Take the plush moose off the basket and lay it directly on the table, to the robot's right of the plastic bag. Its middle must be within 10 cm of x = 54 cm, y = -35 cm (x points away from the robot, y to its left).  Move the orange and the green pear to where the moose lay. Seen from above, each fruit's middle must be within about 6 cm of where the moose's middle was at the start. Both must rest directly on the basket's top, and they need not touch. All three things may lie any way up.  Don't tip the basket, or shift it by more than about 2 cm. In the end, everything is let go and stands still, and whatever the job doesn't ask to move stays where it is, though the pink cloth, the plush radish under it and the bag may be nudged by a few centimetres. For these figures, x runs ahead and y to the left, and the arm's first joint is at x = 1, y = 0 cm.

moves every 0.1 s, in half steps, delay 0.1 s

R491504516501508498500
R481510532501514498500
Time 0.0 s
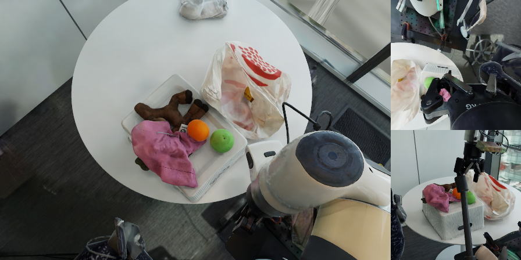C575 R529663246493598481446480418088e642571214

R465516556503524497495
R454520578504532495495
R451520583504532495500
R446522590504534493500
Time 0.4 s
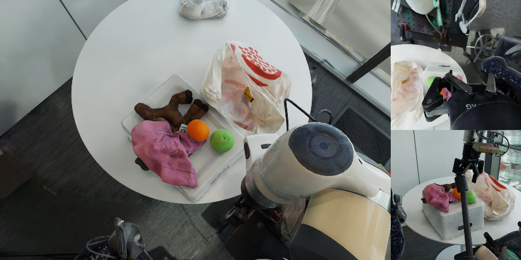C575 R526665250491598482439480423083e639570215

R444522591505536491500
R442522591505536491500
R439522592505536491493
R439524592505536491493
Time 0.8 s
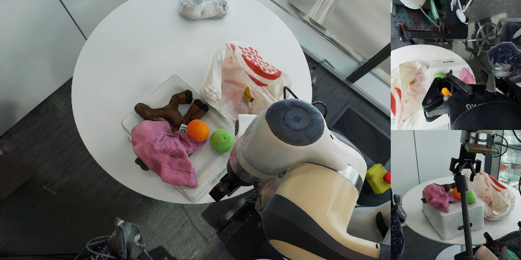C575 R520668262490598485426482435083e628566219

R442522591505536491494
R439524592505536491500
R439524594505536491500
R439522592504536493500
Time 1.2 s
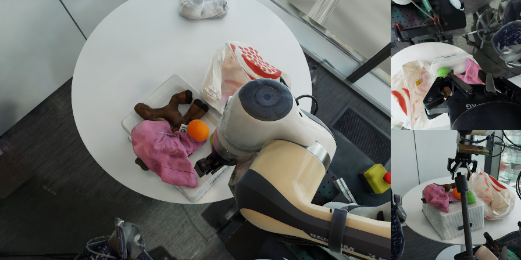C575 R513672273491599488415486449076e617564226

R439524592504536493493
R439524594504538493493
R440524590502536492494
R439524592502536492500
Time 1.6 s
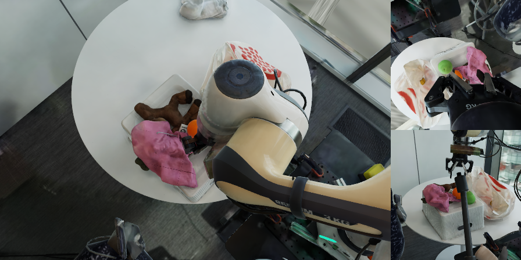C575 R506675285492599491407489465069e606564234

R437526593504538493500
R439524592504536495500
R439528592504536495493
R439530594504538495493
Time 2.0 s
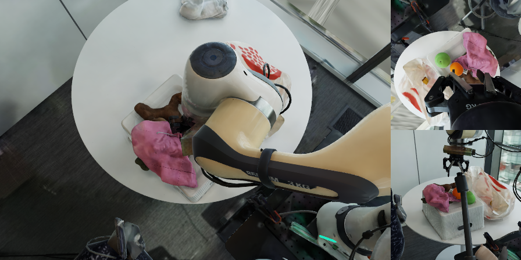C575 R498679298494600494401493485069e596567245

R441532593504538493494
R441538593504538493500
R444544591504538493500
R447546588502536494500
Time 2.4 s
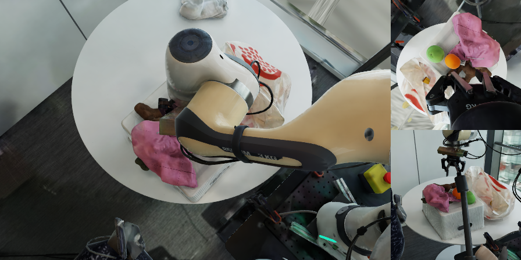C575 R490684310496600496400496503062e588571254

R452546579502534494493
R455542568502528494493
R462536555504524493495
R467530544504520493500
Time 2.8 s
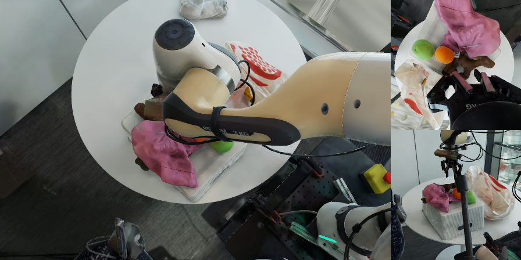C575 R485690319496600497402497518055e581577262

R474522536504516495500
R483514528502512494500
R490510524502510494500
R493508523502510494500
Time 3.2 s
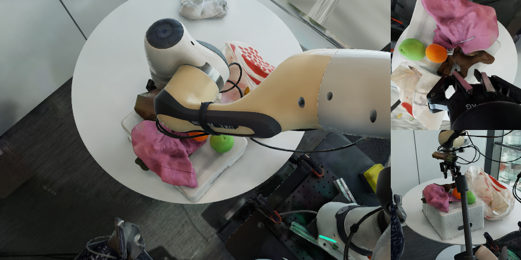C575 R481695324497600498404498527056e575581266

R493508521502510494500
R493510521502508494500
R493510521502508494500
R496510520502506494500
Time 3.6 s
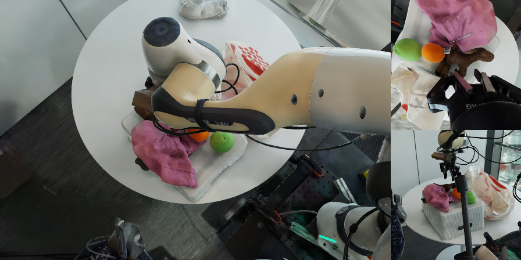C575 R480696326497600498405498531056e574583267

R498506514502504494500
R501502511502504494500
R501498509502502494500
R504496508502502494500
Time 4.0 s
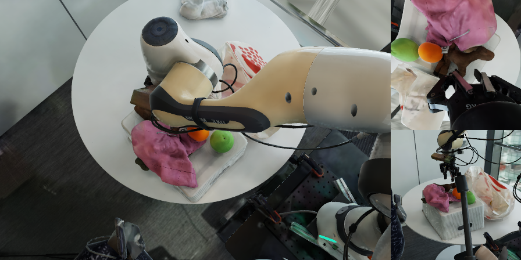C575 R479698327498600498405498532056e573584268

R504496508
R502498507
R501500504
hold
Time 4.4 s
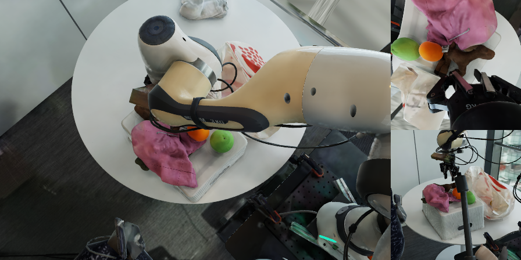C575 R479697328500600499406500533056e572585268

hold
hold
hold
hold
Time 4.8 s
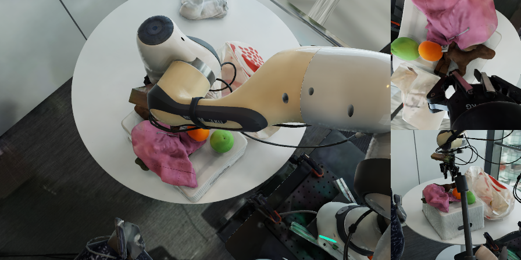C575 R479697328500600499406501533056e572585268

hold
R504510499500498500500
R510522501
R511546499500496500500
R511560499
R508556501
R504554499503496505500
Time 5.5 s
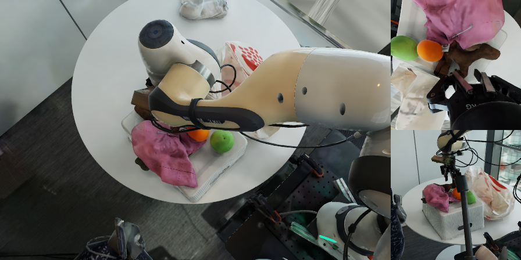C575 R480702328502600499406502533056e571587269

R502544501503496505500
R503538499503496505500
R503532499
R503526499
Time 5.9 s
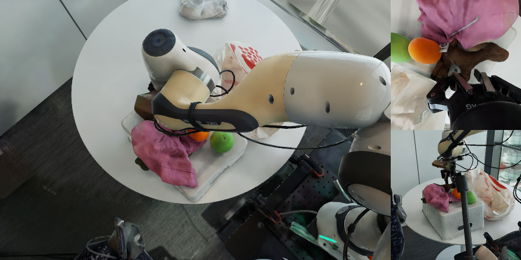C575 R481709328502600499406502533056e569589271

R503524499
R503522499
R503524499
R503522499
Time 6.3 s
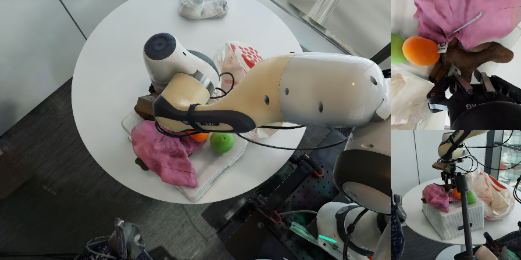C575 R480712328502600499405502533056e568590272

R503516499503496503460
R503510499503496503460
R503504499501498504460
R501502498501498504460
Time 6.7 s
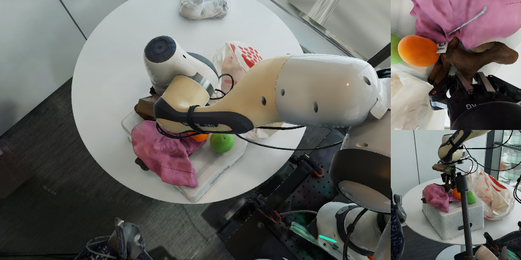C575 R481714328502600499405502532039e567591272

R503502499501498504466
R503502497501498504473
R505502497501498503475
R505500497499498502476
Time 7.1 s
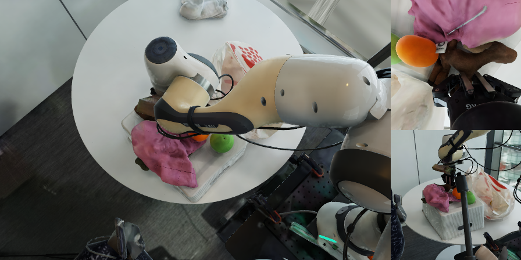C575 R480715329501600499405501532024e567591272

R505500497499498502477
R505500497
R505502497
R505502497
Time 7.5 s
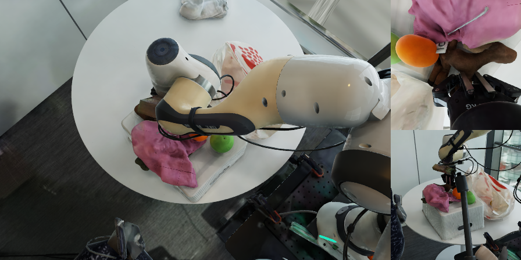C575 R480714328500600500405500531024e568590272

R505502497
R505502497
R505502497
R504502499
